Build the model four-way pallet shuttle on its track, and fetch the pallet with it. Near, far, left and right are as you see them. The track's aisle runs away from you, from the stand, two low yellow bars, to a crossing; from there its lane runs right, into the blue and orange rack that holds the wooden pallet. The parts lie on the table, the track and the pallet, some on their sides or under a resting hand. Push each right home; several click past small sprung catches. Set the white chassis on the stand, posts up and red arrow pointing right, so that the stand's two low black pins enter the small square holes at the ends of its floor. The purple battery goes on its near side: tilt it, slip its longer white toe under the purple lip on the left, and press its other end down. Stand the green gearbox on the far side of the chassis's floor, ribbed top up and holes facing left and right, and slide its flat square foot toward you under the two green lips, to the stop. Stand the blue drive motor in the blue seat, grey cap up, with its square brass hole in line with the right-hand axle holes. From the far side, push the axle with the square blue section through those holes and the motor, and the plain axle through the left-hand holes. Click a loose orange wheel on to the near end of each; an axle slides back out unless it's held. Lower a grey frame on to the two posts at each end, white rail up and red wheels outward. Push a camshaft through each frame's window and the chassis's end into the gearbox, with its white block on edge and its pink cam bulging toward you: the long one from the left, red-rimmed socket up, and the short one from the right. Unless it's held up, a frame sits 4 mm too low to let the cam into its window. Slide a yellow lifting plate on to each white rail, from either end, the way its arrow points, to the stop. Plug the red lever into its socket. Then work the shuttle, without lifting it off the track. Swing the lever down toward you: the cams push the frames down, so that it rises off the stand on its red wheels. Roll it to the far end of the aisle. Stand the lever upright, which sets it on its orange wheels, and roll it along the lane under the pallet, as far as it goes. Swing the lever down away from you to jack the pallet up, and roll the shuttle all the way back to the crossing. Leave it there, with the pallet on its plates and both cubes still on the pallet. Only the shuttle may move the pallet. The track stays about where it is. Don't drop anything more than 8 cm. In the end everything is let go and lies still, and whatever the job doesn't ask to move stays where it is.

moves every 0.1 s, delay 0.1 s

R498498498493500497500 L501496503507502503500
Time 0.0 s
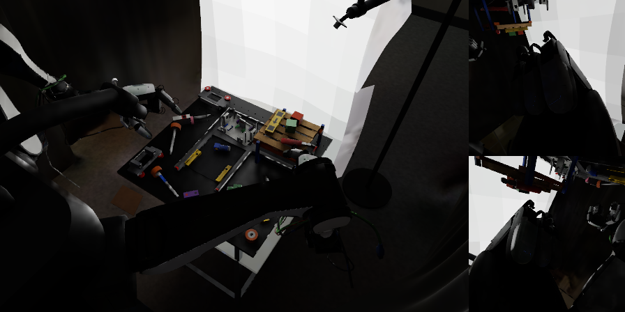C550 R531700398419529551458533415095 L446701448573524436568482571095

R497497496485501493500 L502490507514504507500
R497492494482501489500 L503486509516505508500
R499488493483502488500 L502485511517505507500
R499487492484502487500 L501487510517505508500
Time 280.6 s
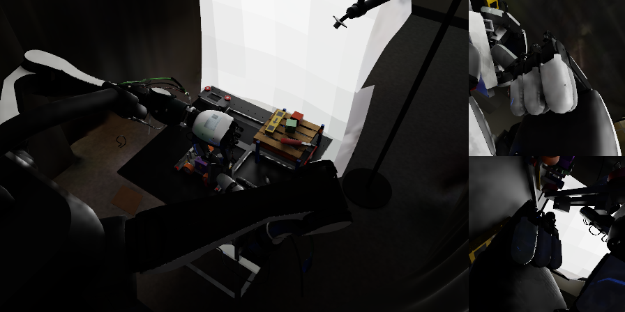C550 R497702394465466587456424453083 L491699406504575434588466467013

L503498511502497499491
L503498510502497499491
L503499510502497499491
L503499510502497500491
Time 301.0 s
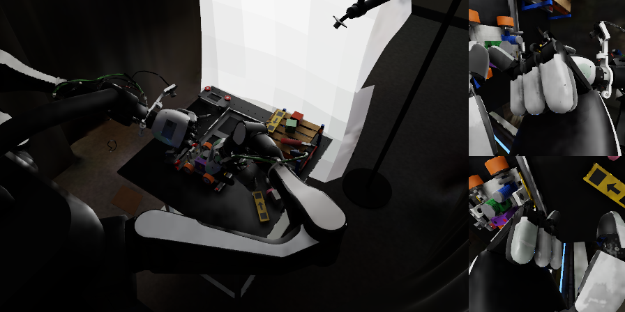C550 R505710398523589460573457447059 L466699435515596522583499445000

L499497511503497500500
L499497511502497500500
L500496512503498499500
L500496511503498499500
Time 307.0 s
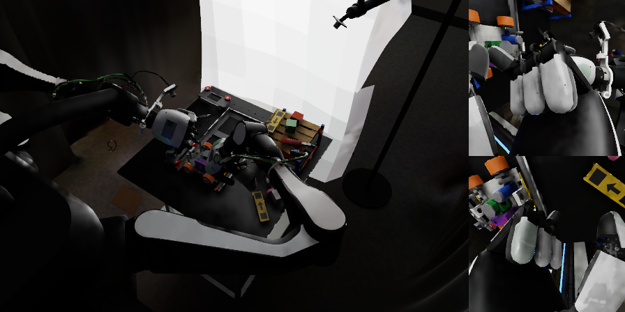C550 R505710398523589460573457447059 L466699436515596522584499445000

L499497511503497500500
L499497511502497500500
L500496512503498499500
L500496512503498499500
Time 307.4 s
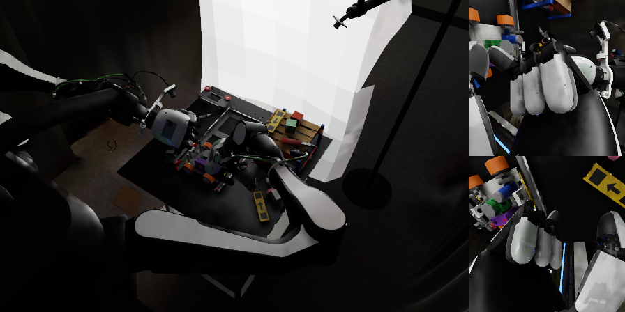C550 R505710398523589460573457447059 L466699435515597522584500445000

L499497511503497499500
L499497512503497500500
L499497511503497500500
L500496512504498499500
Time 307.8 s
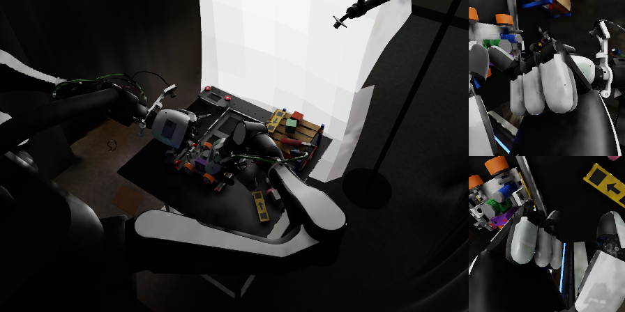C550 R505710398523589460573457447059 L466699435515597521583500445000

L500496512503497499500
L499497511502497499500
L499497511503497499500
L499497511503497500500
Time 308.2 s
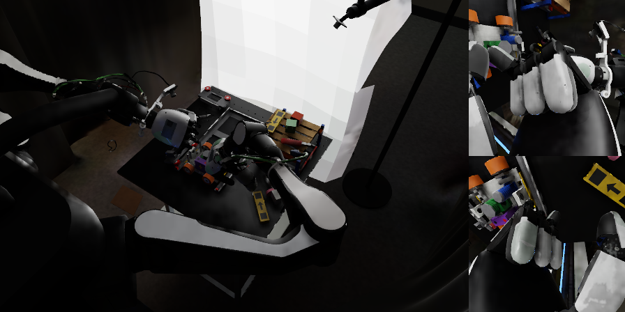C550 R505710398523589460573457447059 L467698436516596522583499445000

L499497511503497500500
L500496512503498499500
L499497511503498499500
L499497511503497500500
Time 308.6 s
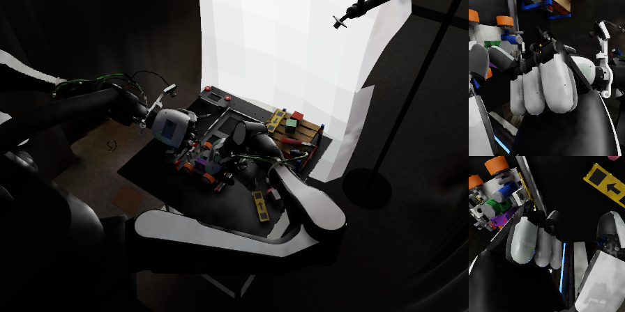C550 R505710398523589460573457447059 L467698435516596522583499445000

L499497511502497500500
L500496512503497499500
L500496512503497499500
L499497511503497500500
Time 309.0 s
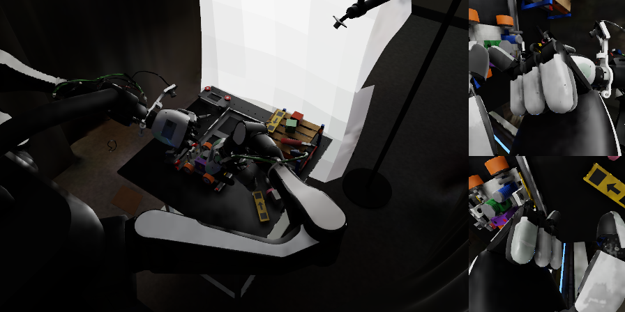C550 R505710398523589460573457447059 L466699435515597522584499445000

L499497511503498500500
L500496511503498499500
L500496511503497499500
L499497511503497499500
